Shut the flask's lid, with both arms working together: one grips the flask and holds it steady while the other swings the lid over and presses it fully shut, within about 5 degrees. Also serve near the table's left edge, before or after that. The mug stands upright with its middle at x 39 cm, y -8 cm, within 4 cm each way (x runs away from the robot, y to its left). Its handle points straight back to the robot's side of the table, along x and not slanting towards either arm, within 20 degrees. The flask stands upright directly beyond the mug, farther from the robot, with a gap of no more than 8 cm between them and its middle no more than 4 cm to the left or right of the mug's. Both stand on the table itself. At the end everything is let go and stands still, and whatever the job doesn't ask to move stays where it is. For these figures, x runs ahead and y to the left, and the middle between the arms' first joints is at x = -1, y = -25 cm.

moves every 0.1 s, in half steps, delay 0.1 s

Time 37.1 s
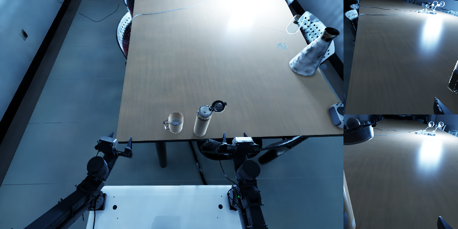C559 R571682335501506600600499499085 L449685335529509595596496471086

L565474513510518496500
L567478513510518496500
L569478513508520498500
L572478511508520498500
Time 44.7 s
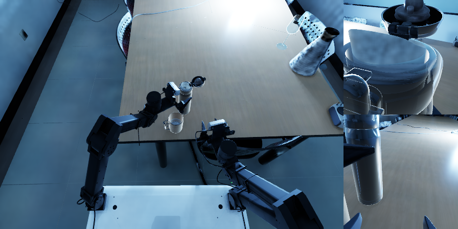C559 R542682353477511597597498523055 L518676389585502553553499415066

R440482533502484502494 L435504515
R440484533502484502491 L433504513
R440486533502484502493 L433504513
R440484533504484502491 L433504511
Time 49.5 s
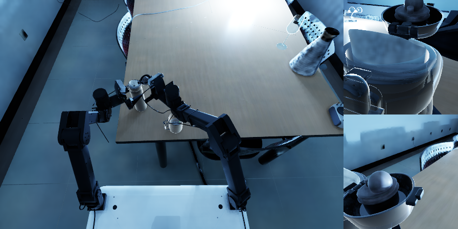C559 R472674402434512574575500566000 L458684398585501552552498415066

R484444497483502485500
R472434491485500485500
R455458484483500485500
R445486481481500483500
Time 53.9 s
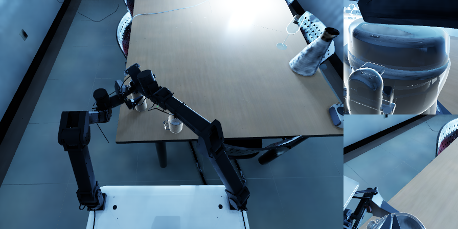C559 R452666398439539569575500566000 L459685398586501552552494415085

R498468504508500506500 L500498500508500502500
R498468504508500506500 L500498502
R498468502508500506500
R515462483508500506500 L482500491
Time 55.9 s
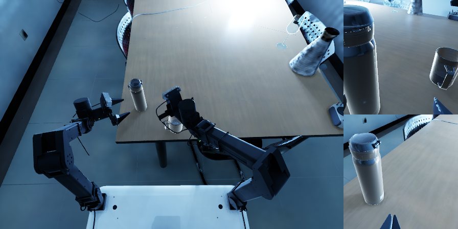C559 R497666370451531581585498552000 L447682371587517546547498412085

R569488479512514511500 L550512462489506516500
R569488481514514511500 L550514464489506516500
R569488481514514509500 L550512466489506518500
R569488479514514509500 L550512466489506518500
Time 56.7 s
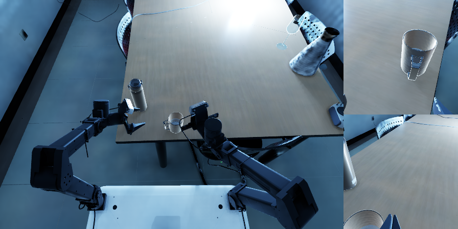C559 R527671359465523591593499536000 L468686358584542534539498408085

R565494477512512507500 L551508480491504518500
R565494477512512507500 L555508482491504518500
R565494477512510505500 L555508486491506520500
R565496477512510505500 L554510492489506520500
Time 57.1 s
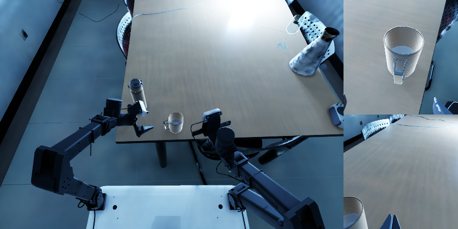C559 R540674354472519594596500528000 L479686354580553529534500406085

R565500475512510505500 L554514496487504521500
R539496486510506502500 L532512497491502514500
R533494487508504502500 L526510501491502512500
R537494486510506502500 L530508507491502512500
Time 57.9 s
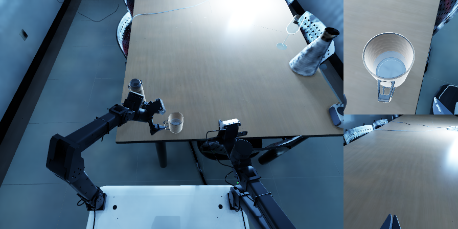C559 R555676348480514597598500520000 L492688356572567521530499405085

R520494493506504500500 L516506507496502506500
R516490495508502500500 L514504503496502506500
R514490497506502500500 L512504503496502506500
R512490497506502500500 L510504502496502506500
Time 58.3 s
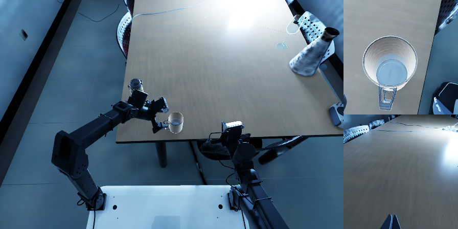C559 R560678346483513598598500517000 L495689358569569519529498404085

R512488495508502500500 L510504502
R514492495508502500500 L510504502
R508490498506500500500 L508504502
R502488500 L504504500
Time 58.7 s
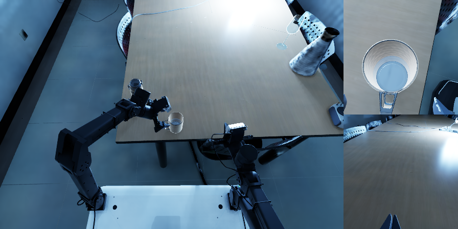C559 R562678345484512598599501516000 L496689358568571519528498404085

R500486500506498500500
R500486502506500500500
R500486502
R500486502506500500500
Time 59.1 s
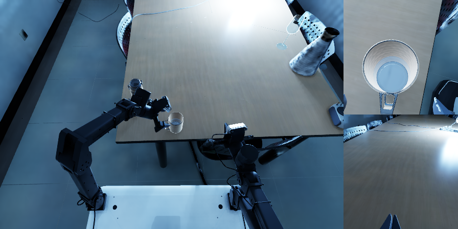C559 R562678345484513598599501516000 L496689358568571518528498404085

R500484502506500500500
R500488500
R500492500
R500494500
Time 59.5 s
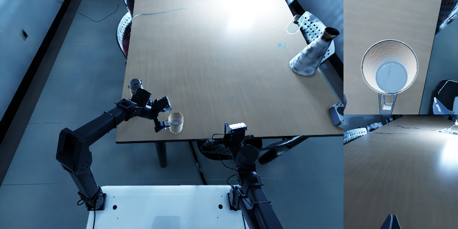C559 R562677345484510598599500516000 L496689358568571518528498404085

hold
hold
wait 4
L514518507
L527536515
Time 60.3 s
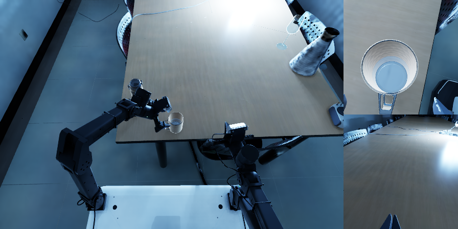C559 R562676345483510598599500517000 L497690359568571518528497404085

L535548520
L537544522
L539540520
L535536516
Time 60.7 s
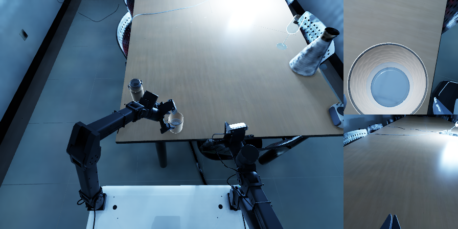C559 R562676345483510598599500517000 L504701361568572517528496404085

L523524513
L517516513
L517514513
L512510507502500500476
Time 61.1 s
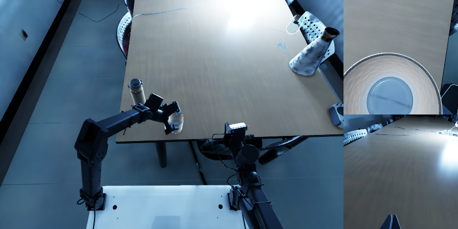C559 R562676345483510598599500517000 L508706363568572517528497404085

L506502504502500502476
L502496504502500500485
L500496504502500500485
L500496504502500498485
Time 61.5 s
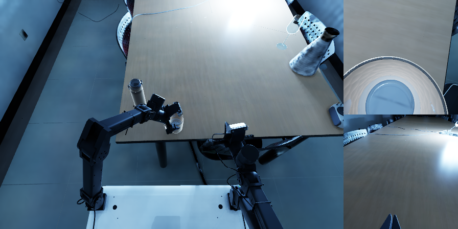C559 R562676345483510598599500517000 L509706363567572517528497404076

L500474502
L502450502
L502454502
L504464504504500496490
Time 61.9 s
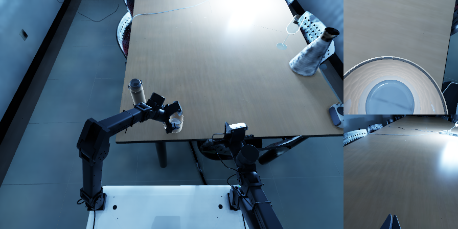C559 R562676345483510598599500517000 L508703363566573517528497404076

L504482500
L504486500
L506484500
L504484502
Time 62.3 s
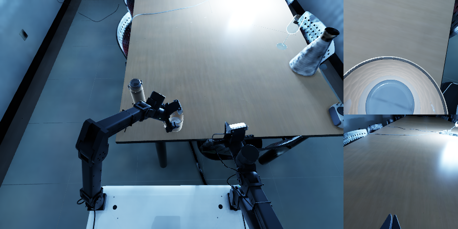C559 R562676345483510598599500517000 L508703363566574517529497404076

L504484502
L504488502
L504492500
L504494500
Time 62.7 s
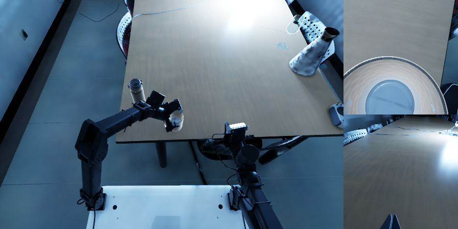C559 R562676345483510598599500517000 L508701363566573518529497404076

L502496500
hold
hold
hold
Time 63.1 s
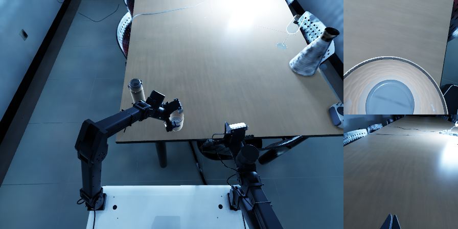C559 R562676345483510598599500517000 L509701363567572518528497404076

L478500503500484500490
L454498506500468500490
L439500511502456502490
L435502519502452502490
L435504519502452502490
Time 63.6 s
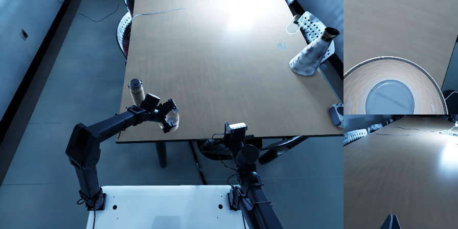C559 R562676345483510598599500517000 L500699363562572532548497412076

L435504517500452502490
L433502517500450502490
L433502515502450502490
L433502515502450502490
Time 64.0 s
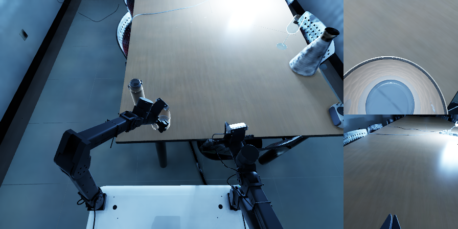C559 R562676345483510598599500517000 L490699364552572546568497427076

L431504517502450502490
L429504517502450502490
L427502515500450504490
L429502515500450504490
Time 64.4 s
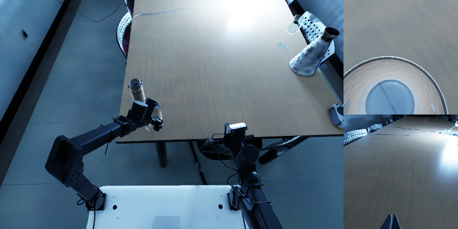C559 R562676345483510598599500517000 L478698366535572560588497452076

L427504513500450504490
L424510509500448506490
L422510508500448506490
L424514507500450506490
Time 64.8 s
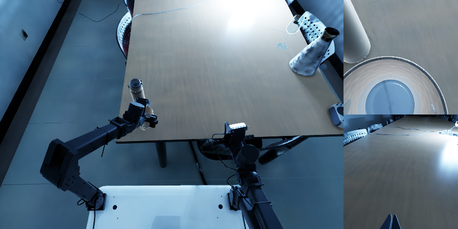C559 R562676345483510598599500517000 L466698368517572568598497479076

L430518507500456506490
L442518503498464506490
L458522502500474508490
L470530501500482508490
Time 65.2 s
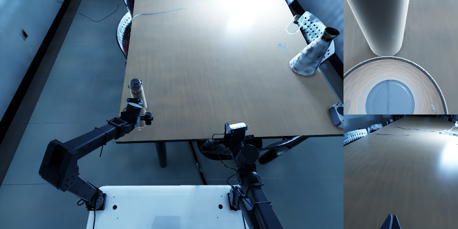C559 R562676345483510598599500517000 L458699369504572569600496499076

L474532503500486508490
L476526503500488508490
L476520505502488508490
L478520503502490508490
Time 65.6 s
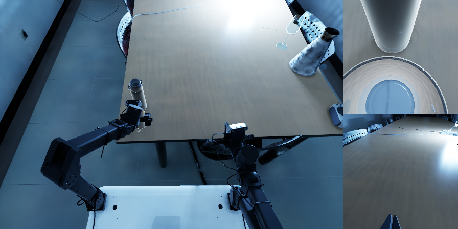C559 R562676345483510598599500517000 L457703369501573569600496502076

L480522503502492508490
L482524503502492508490
L482518503502492508490
L482512501502492508490
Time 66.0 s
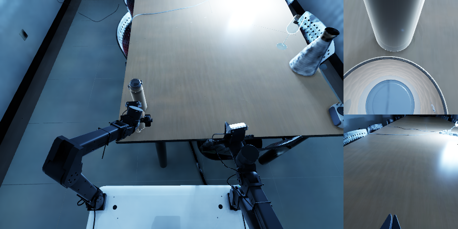C559 R562676345483510598599500517000 L457706369501572569600496502076

L482508501502492508490
L480508501500492508490
L480508501500492508490
L482508501500494508490
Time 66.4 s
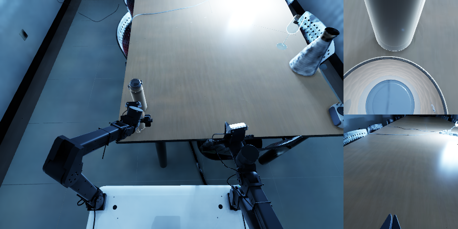C559 R562676345483510598599500517000 L457706369500572569600496503076

L486506501500496508490
L490506500500498506490
L492506498
L494506498
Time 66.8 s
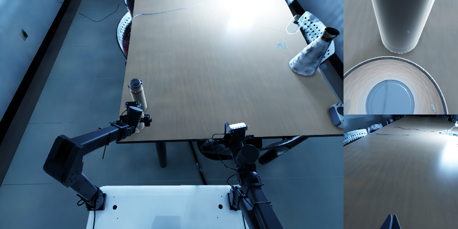C559 R562676345483510598599500517000 L455706370497572570600498505076

L496506498
L496504498
L496504496
L496506496
L496504498
L496504498
L496504496
L496504498
L496504498
L496504498498498502514
L496504498498498502510
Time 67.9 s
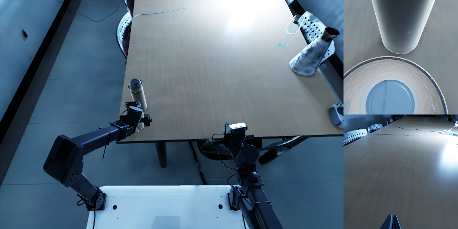C559 R562676345483510598599500517000 L455706370496571570600500505076

L502502498498500498508
L512494503502502494500
L512492503502502494500
L512492503502502494500
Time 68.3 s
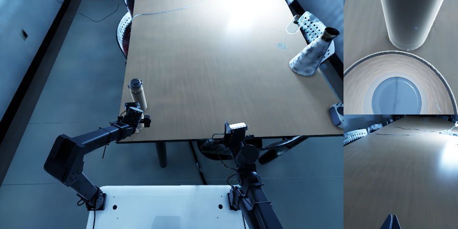C559 R562676345483510598599500517000 L453708369494573568600503507085

L508494504502502494500
L506478492
L507462476
L504456462
